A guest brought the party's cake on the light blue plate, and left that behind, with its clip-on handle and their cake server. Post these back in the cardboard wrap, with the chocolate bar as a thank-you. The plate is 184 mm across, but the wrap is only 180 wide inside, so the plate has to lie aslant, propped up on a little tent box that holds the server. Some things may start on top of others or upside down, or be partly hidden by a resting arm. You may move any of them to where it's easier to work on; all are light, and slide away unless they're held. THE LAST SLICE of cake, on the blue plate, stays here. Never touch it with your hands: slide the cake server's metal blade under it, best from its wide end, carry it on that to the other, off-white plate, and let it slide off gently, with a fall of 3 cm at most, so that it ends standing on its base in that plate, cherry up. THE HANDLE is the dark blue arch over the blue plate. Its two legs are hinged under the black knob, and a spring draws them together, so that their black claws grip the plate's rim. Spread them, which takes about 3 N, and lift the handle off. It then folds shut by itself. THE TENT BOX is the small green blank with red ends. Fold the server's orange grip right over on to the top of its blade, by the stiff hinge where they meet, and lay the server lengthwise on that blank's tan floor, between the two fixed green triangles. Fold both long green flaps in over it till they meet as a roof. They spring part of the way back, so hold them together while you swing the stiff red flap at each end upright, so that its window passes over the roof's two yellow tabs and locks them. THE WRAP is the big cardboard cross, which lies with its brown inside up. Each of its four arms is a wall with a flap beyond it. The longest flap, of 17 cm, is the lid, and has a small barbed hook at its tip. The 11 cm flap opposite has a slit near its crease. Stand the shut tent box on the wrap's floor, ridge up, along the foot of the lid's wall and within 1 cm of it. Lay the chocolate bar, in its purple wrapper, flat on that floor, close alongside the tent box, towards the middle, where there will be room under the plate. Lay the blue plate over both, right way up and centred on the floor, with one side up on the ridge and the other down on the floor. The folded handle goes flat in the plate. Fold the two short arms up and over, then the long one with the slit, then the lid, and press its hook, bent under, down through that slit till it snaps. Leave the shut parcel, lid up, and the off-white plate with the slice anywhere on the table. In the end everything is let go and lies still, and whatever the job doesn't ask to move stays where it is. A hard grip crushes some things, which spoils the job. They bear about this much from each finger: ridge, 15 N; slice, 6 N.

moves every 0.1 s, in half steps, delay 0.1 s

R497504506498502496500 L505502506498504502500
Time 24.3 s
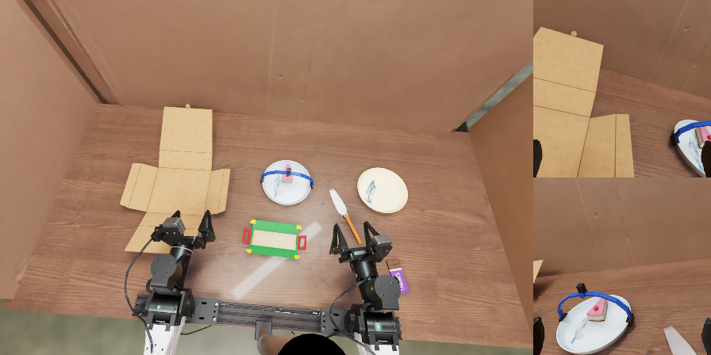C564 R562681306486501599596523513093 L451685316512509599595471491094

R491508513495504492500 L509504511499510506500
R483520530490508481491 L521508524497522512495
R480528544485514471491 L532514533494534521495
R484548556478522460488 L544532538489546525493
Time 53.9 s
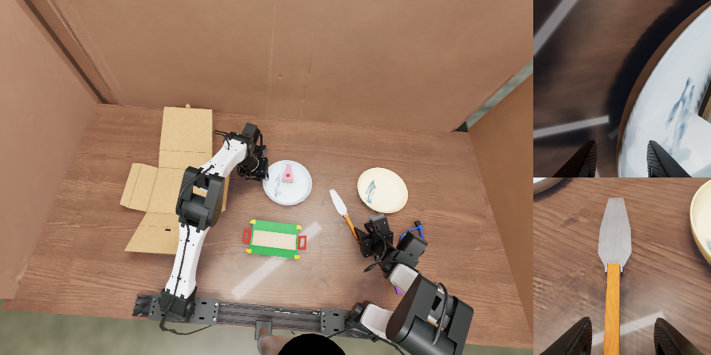C564 R583722315473559576594500534037 L503730363542590494590457489030

R490490503
R490490503
R490490503
R490490503
R490492503
R494492503
R496492502
R498492502
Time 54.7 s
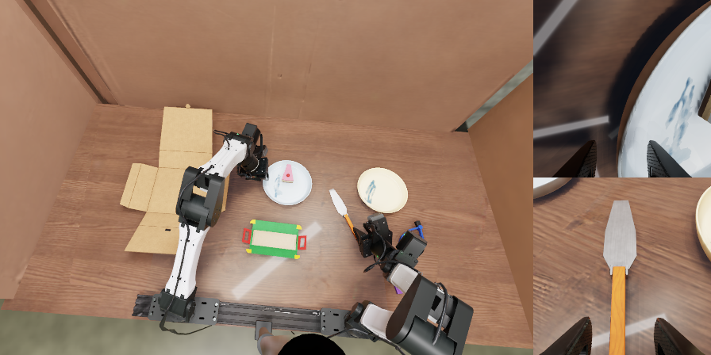C564 R582721315471558576594501535037 L503730363542590494590457489030

R498494504
R500492504
R500492504
R500492504
R500492504
R500492504
R500492504
R500492504
R500494504
R500496502
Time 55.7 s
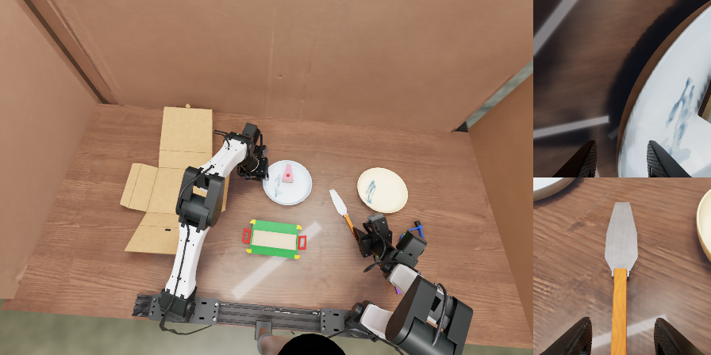C564 R582721315471558576594500535037 L503730363542590494590457489030

hold
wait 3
R500504502 L500498502502502500493
R500508502 L500498502502502500493
R498520500 L500500502502500500481
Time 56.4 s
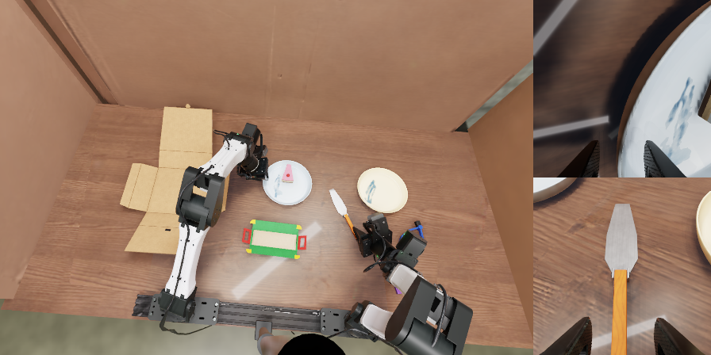C564 R582720315471558577594500535037 L503730363542590494590457489025

R496536496 L500500500500500500484
R491552489494500503500 L500498500500500500486
R488560485492500505500 L500498500500502500494
R488556485492500505500 L500498498500498500500
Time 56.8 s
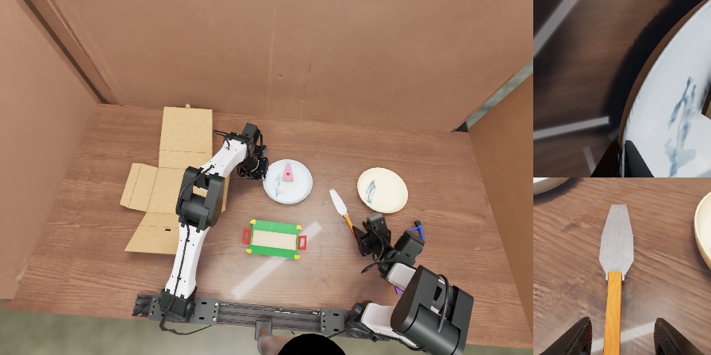C564 R582723317472556578593497535037 L503730363542590495590457489004

R488554485492500505500 L500498496500494500500
R491542487492500503500 L499500486500482500500
R491534487492502503500 L498500476498468500497
R493522489 L499500468496460500497
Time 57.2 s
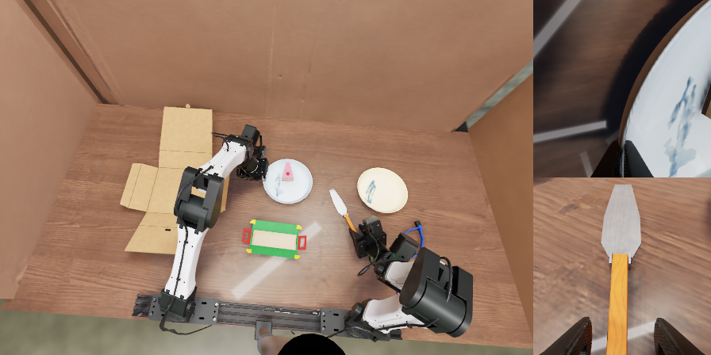C564 R581729316471556578593499536037 L503730362544590499590456492004

R497520488494502503500 L502500464492458503497
R499518490494502501500 L503500472492468503497
R499516490 L504500478492470503497
R499514492 L502500484496470502497
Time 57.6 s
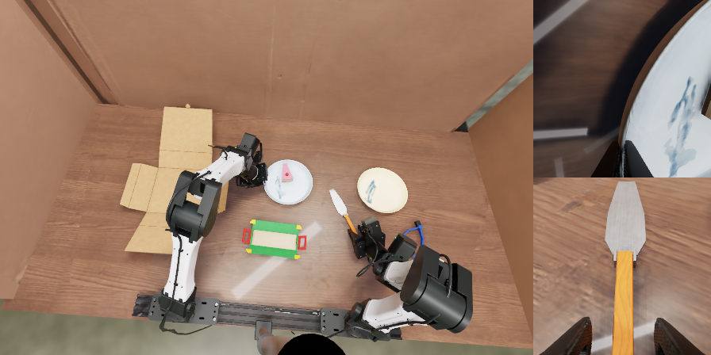C564 R580730316470556577593499536037 L503730358544590505589456508004

R501514492 L502500482496470504497
R501514492 L500498484496478504497
R501514492 L501500486496478504497
R501514492 L503500486498476502497
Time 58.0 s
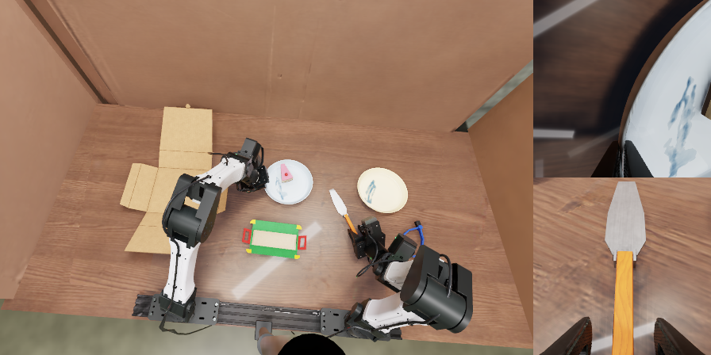C564 R580730316470556577593499536037 L503730355543590510588456520004

R499514492 L501500488498480504497
R501514492 L501500490496484504497
R501510494 L499500494498488504497
R502508496 L498500496500492504497
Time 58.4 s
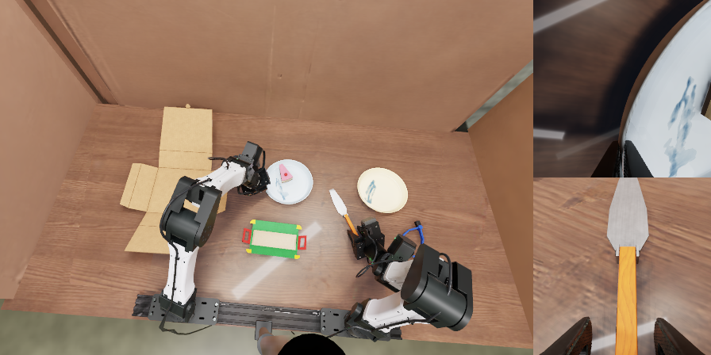C564 R580731315470557577593500536038 L504730353542590513586456527004

R502506496 L498500496500494504497
R504506496
R504506496
R504506498
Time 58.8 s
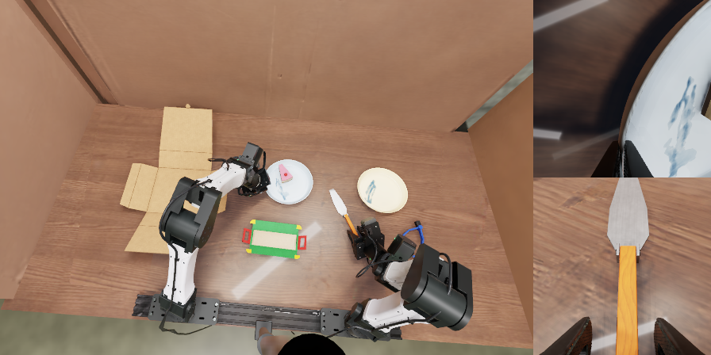C564 R580731315470557577593500536038 L504730353542590513585456529004

R504506498
R504506496
R504506496
R504506498
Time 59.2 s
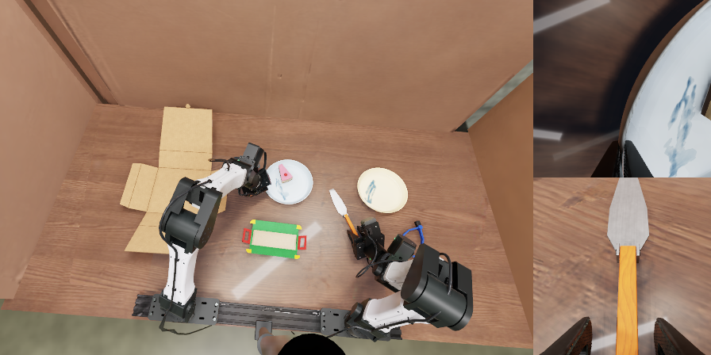C564 R580731315470557577593500536038 L504730353541590514585457529004

R504506498
R504506496
R502506498
R504506498
R502506496
R502506496
R504506496
R504506498
R504506498
R504506498
R504506498
R504506498
R504506498
R502506498
R502504498
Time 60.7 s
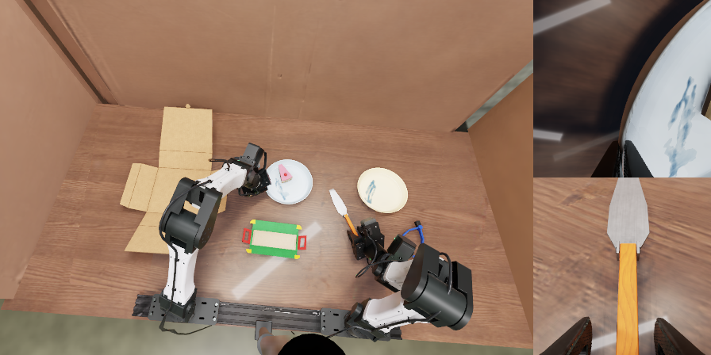C564 R580732315470557577593500536038 L504730353540590514585457530004

hold
hold
R500502498498500500495
R500502498498500500495
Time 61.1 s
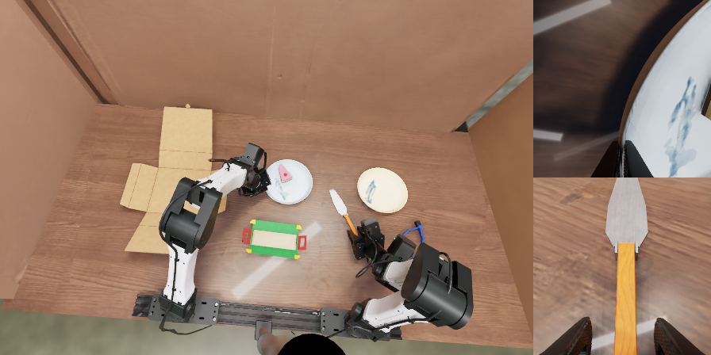C564 R580732315471557577593500536037 L504730353540590514585457530004

hold
hold
hold
hold
R500502498500500500477
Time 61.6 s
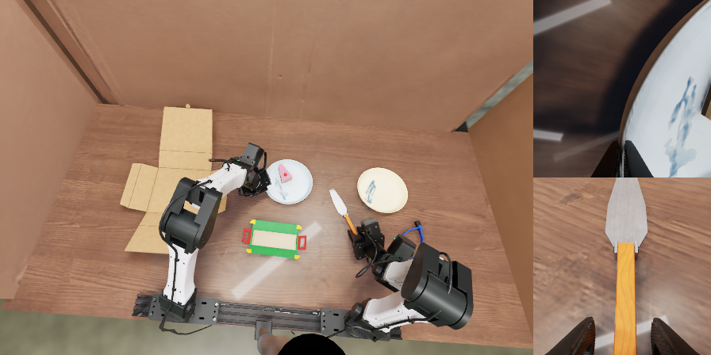C564 R580732315471557577593500536034 L504730353540590514585457530004

R500502498500500500477
R500502498500500500488
hold
hold
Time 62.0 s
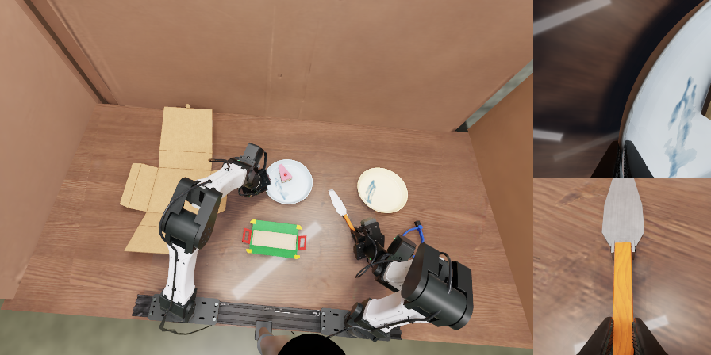C564 R580732315471557577593500536012 L504730353540590514585457530004

hold
R500502498498500500488
R500502498498500500488
R500500498500500500490
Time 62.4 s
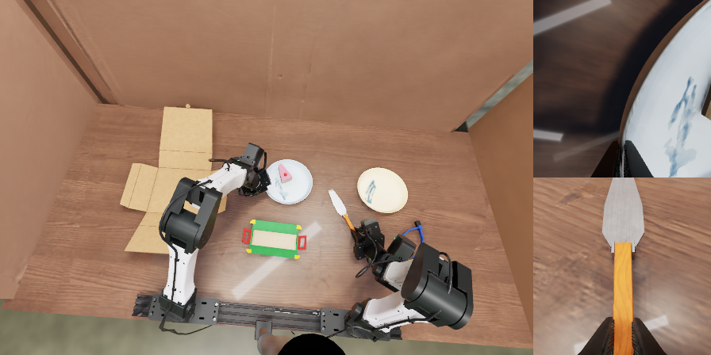C564 R580732315471557577593500536011 L504730353540590514585457530004

R500502498500500500490
R500502498500500500490
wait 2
R498482500496500500490
R498464500494500499490
R505436508493500495490
R512416521499498488490
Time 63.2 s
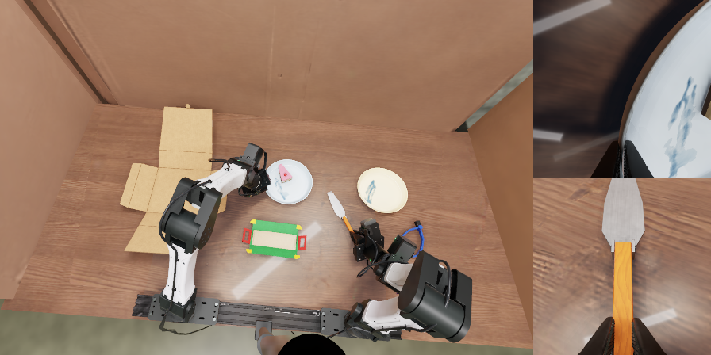C564 R578731312469562572593506535011 L504730353540590514585457530004

R508400535502498482490
R496394541504496479490
R466400540500498482490
R446406538494502483490
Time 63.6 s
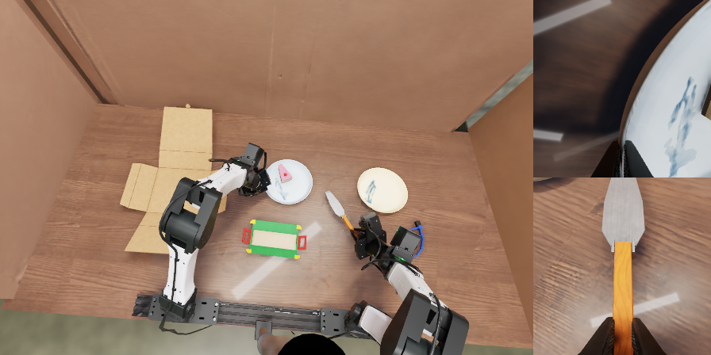C564 R575720312469569565592506538011 L504730353540590514585457530004

R437418535490508485490
R441424536493512487490
R459434534495516488490
R455440535495518490490
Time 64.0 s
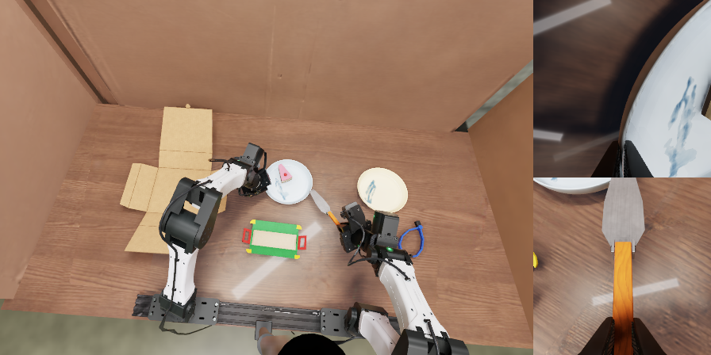C564 R562712313471578555590503543011 L504730353540590514585457530004

R447440536497516490490
R449444535499514494490
R449452533495516494490
R451458531495516494490
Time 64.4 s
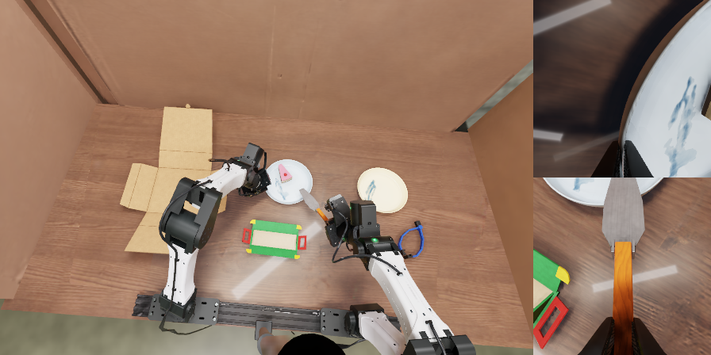C564 R552708315476584549591501542011 L504730353540590514585457530004

R451458531498514496490
R465458530502514498490
R473470529504512498490
R477478529504510498490
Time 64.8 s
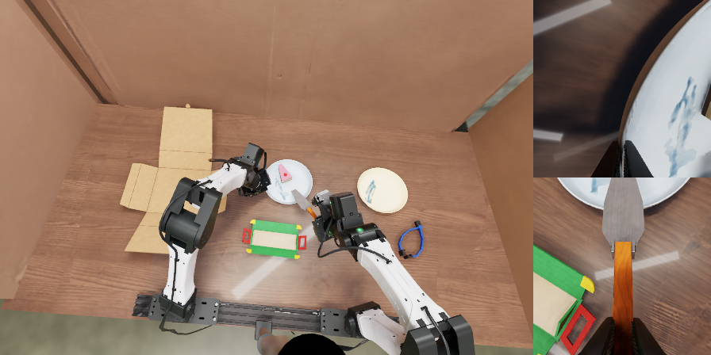C564 R544707316480588543592501540011 L504730353540590514585457530004

R479484526504508498490
R485478526506508499490
R489478525508506501490
R491478527508506503490
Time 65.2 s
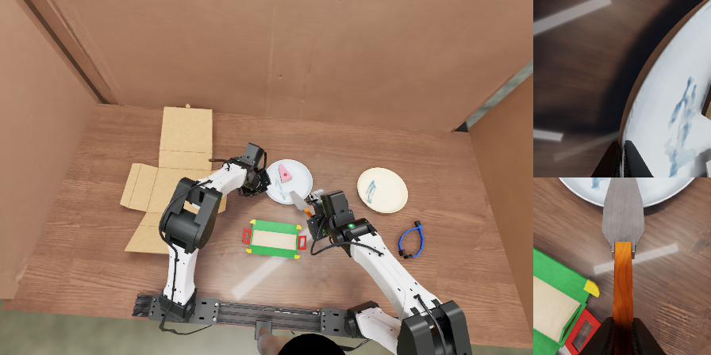C564 R542709316483590541592500539011 L504730353540590514585457530004

R491484525508504503490
R491482527510504503490
R491482525508504501490
R492486521508504501490
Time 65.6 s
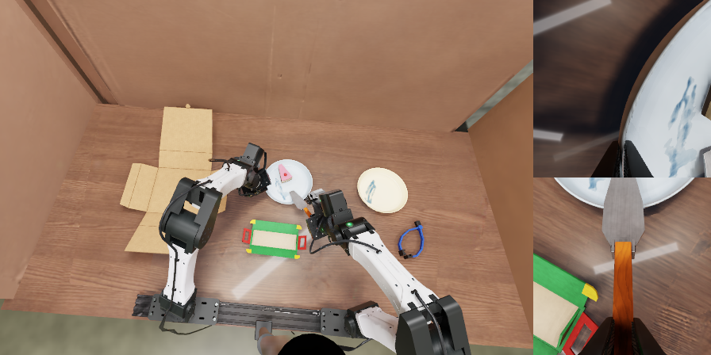C564 R542710317483590540593501538011 L504730353540590514585457530004

R492482521508502501490
R492478519508502501490
R492478517508502501490
R492478517508502501490
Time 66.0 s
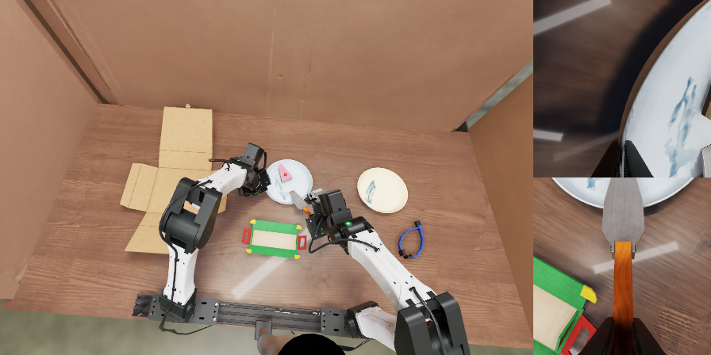C564 R542711317483590540593500538011 L504730353540590514585457530004

R492478517508502501490
R494478517508502503490
R494478517508502503490
R494478517508502503490
R494478517508502503490
R494478517508502503490
R493480515506502501490
R495482513506502501490
R497488508
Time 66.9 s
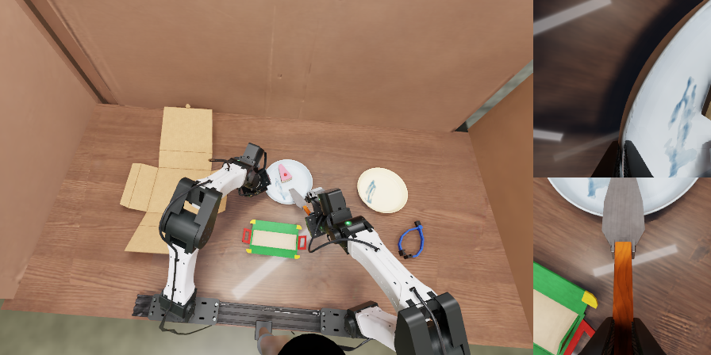C564 R541710319483589542593500537011 L504730353540590514585457530004

R498492504
R498492504
R498492504
R498492504
R498492504
R498492504
R500494502
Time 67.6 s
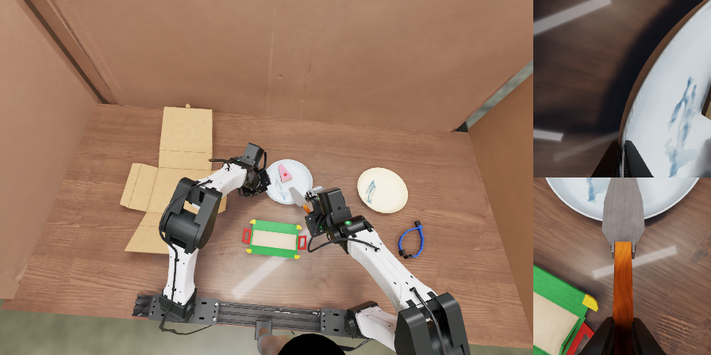C564 R541709319483589543593500536011 L504730353540590514585457530004

R500496502
R500496502
R500496502
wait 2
R498500502500500500490
R498504502498500498490
R496516504492500497490
R494528505485500493490
R492536505481500494490
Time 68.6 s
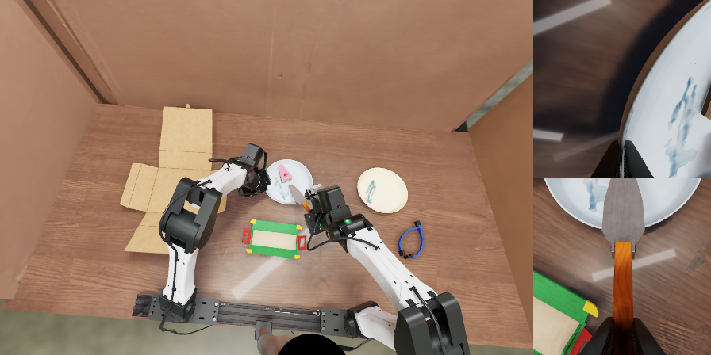C564 R540708321483589543593500537011 L504730353540591514585457530004

R494536505483500494490
R493528511489500495490
R493524513490500497490
R493526515492500497490
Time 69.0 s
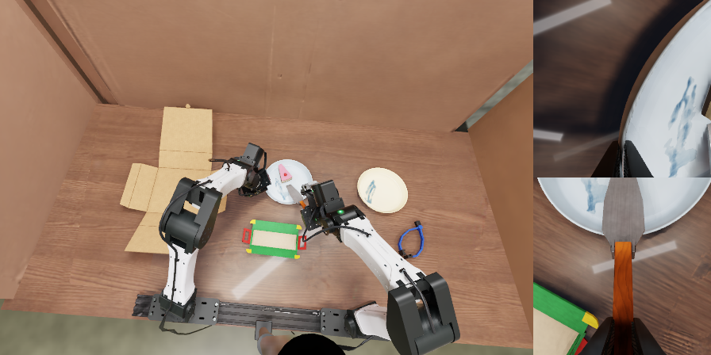C564 R539711324485591539593500537011 L504730353540591514585457530004

R494528517492500497490
R494528517492500497490
R492528519492500497490
R492528519492500497490
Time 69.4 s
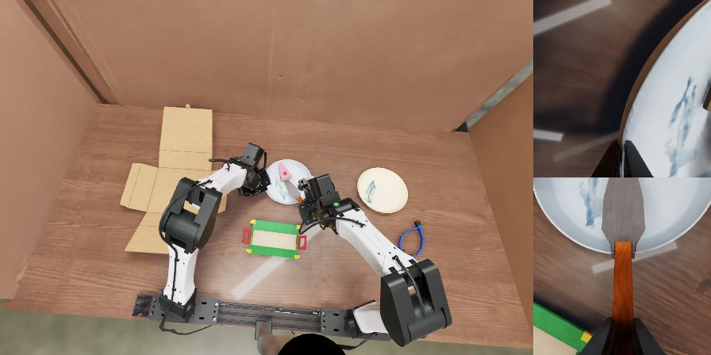C564 R537712328485591538593500537011 L504730353540591514585457530004

R492528519494500499490
R492530519
R492532517496500498490
R492534517498500500490
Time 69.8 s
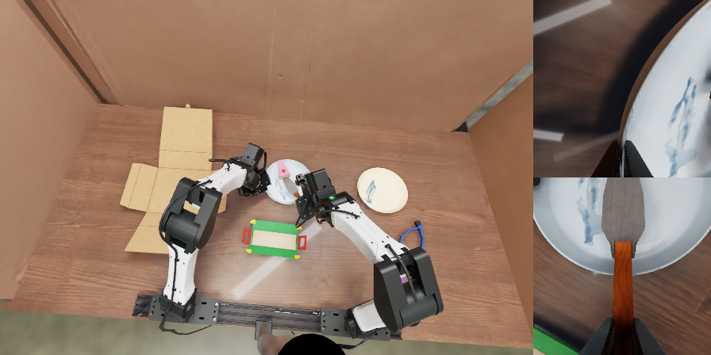C564 R535714333485591538593500537011 L504730353540591514585457530004

R493536513500500500490
R496532504
R500532500498502498490
R500534498498502500490
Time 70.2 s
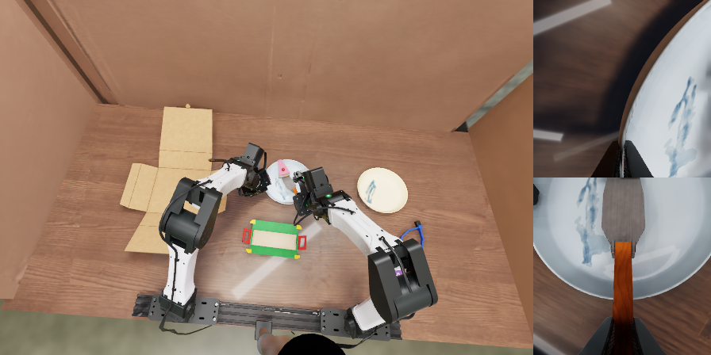C564 R534715337484589542593500537011 L504730353540591514585457530004

R500538498
R503546492492500499490
R503548490492500499490
R503542488494500499490
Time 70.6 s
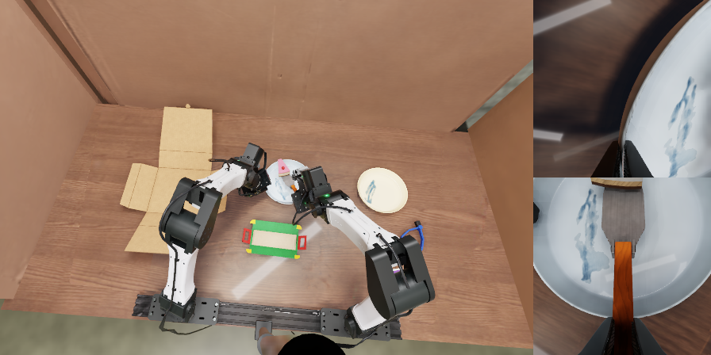C564 R532716340483587546593500536011 L504730353540590514585457530004

R506542483492500497490
R508542477490500497490
R507542475487500495490
R509542475487500495490
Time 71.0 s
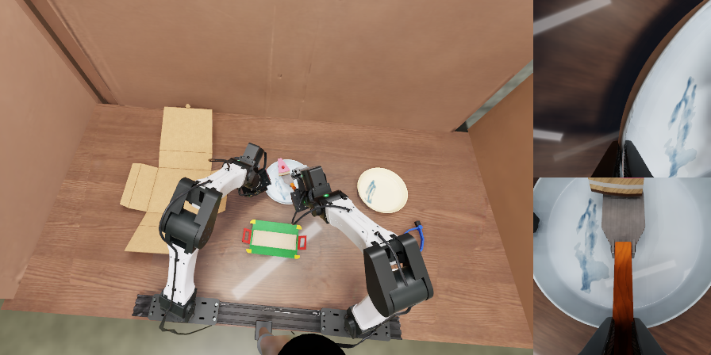C564 R532716342482586547593500536011 L504730353540590514585457530004

R507542475487500495490
R509540475488500497490
R509540475490500497490
R507538475490500497490
R507538475488500497490
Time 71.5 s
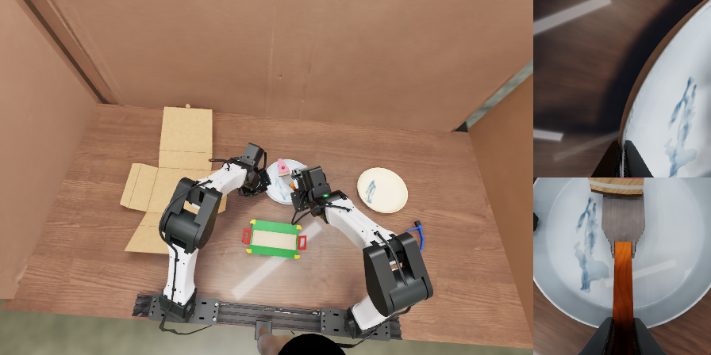C564 R532716341482586547593499536011 L504730353540590514585457530004

R507538475488500497490
R508538477488500497490
R508536477488500497490
R508536477490500497490
R508536477490500497490
R507536475487500495490
R507536475488500497490
R508536477490500497490
R508536477490500497490
R508536477488500497490
R509536475487500495490
R508536477490500497490
R508536477490500497490
R510536477487500495490
R508536477488500497490
R508536477490500497490
R508536477490500497490
R508536477490500497490
R508536477492500497490
R508534477496500498490
R508534477500500500490
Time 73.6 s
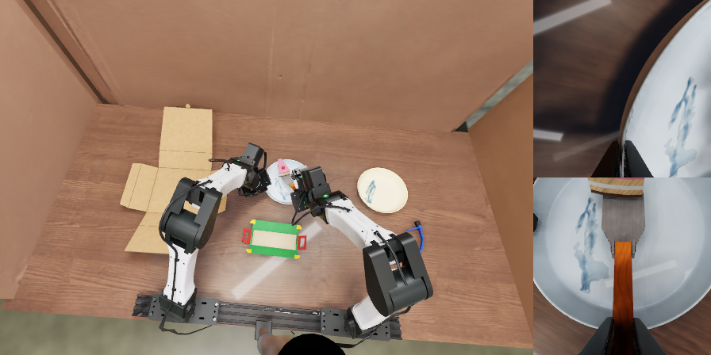C564 R532717342482586548593500536011 L504730353540590514585457530004

R509530475502500502490
R510522477506500503490
R508512479509500505490
R508506481511500505490
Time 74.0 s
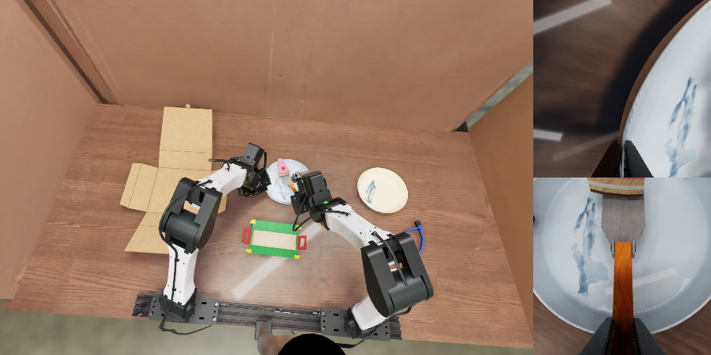C564 R532719341480583553593499536011 L504730353540590514585457530004

R508504481511500505490
R508506481511500505490
R510510479511500505490
R510510479511500505490
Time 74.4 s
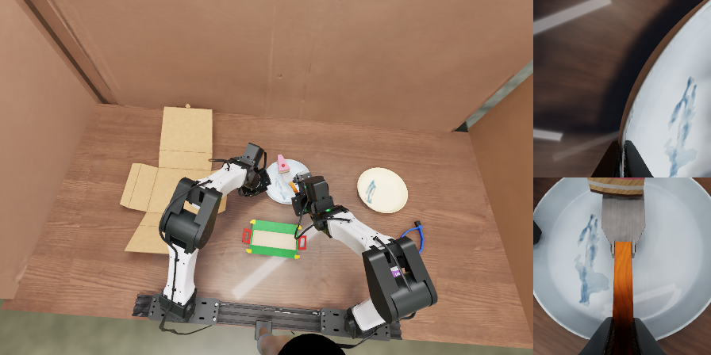C564 R531718342477576561593499536011 L504730353540590514585457530004

R510510477511500505490 L500500500500500500514
R510508479511500505490 L500500502500500500506
R511492475506500503490 L500500500500500500518
R513478471 L500500502500500500513
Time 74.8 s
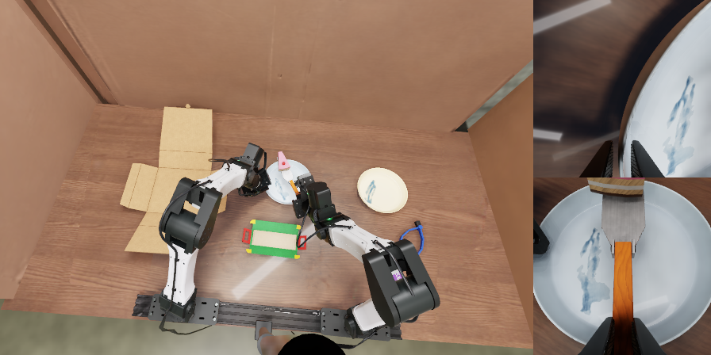C564 R531717342474569568593499536011 L504730353540590514585457530014

R531472469500506502490 L496492502500500500518
R547478465498510502490 L494482503500500500510
R570500461494520501490 L488458503500500500505
R590516459492528499490 L489432507
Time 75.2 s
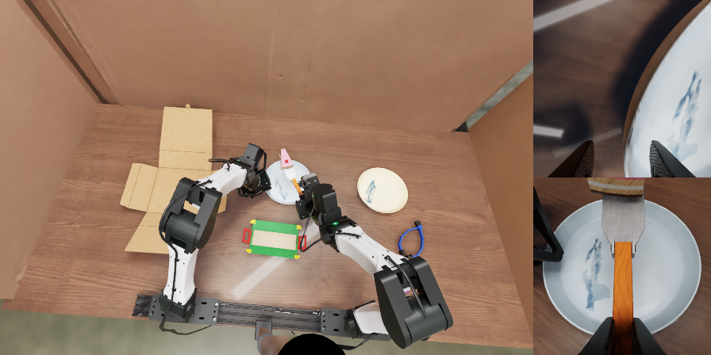C564 R534710340475566571594499534011 L503730351540591511586459531034

R575524464492524499490 L494430519510500497500
R579526464492524499490 L492418521512500497500
R584526461490526499490 L489416511508500497500
R575524464492524499490 L489428511506500497500
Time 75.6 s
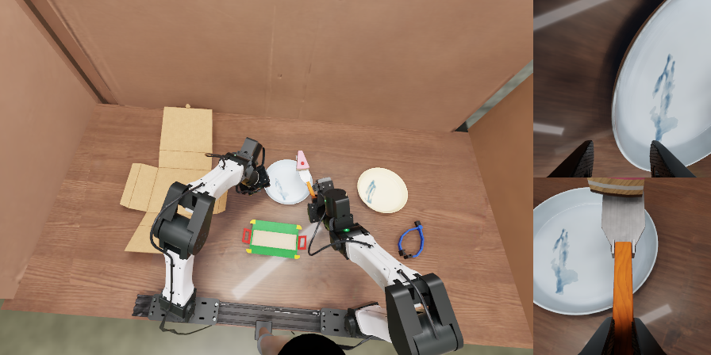C564 R545710336483566573597500523011 L502721350540591511586459531034

R577522464492524499490 L487424513508500497500
R582524459492526499490 L480424504508500499500
R575526462492522499490 L482438504508500499500
R575526462492524501490 L474446501516512496505
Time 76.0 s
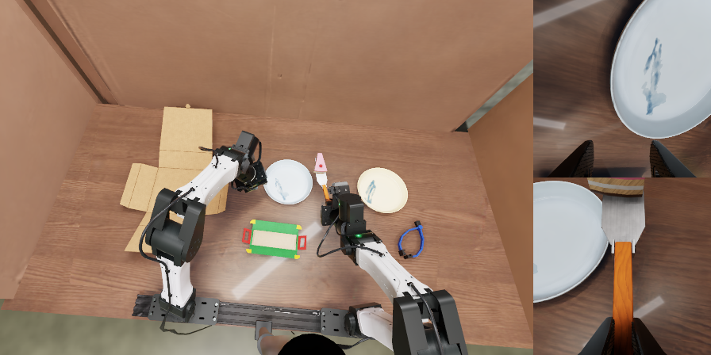C564 R557710333493567574599500510011 L500711349540591511586459531034

R580528458490526501490 L465458492520524496505
R570528459490522501490 L464474486516524498500
R570526459490522501490 L455490472518532500505
R576528458490524501490 L450504461518538500505
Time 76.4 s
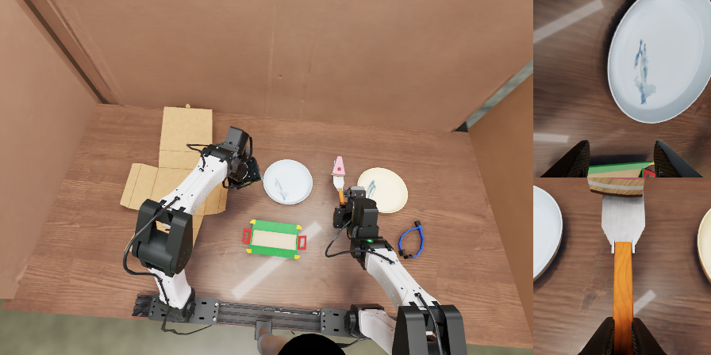C564 R568710330502567574600500497011 L495703348543589516587454519040

R564528459490520501490 L454506466516532500500
R564528457490520501490 L455500468520536498505
R570530455490522501490 L452498465522540498505
R560528458492518501490 L459500468518534498500
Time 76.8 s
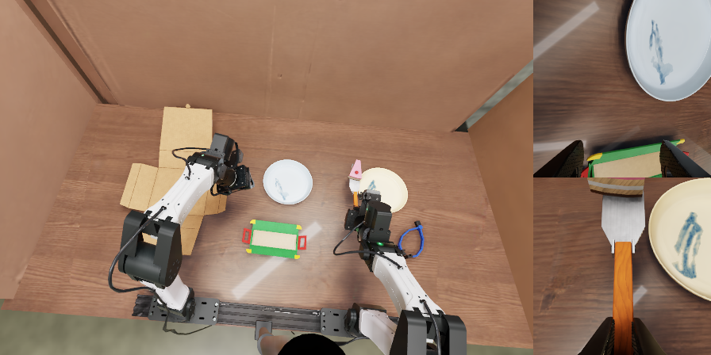C564 R580710327512568572599500484011 L487703342546587516588453502046

R560530458490518501490 L457500468522538498505
R566530455490520501490 L454502461522542496505
R556528458490516501490 L458504466518536496500
R546532461490514503490 L456502462520540498506
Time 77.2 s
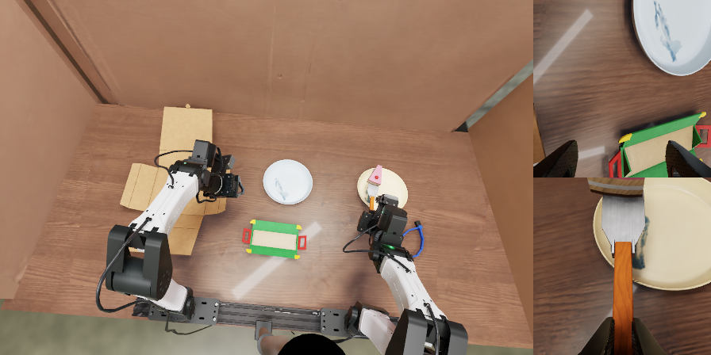C564 R592710324522568569595500470011 L479702338550585517586452483052

R542536461490512503490 L449502453522546498506
R531546465490508503490 L438502446526550497507
R511552471490502503490 L441500452528552495505
R497554474488496503490 L464500463524542496500
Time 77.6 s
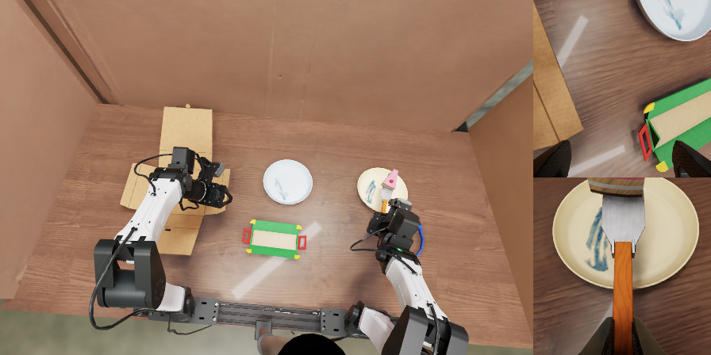C564 R600711322529568568592500461011 L469701331554583515581454463061

R493550475488496505490 L473502469522540496505
R494544477490496505490 L477502468518534496500
R492542477490496505490 L473504469516530494500
R492542477488496503490 L479504476514524495500
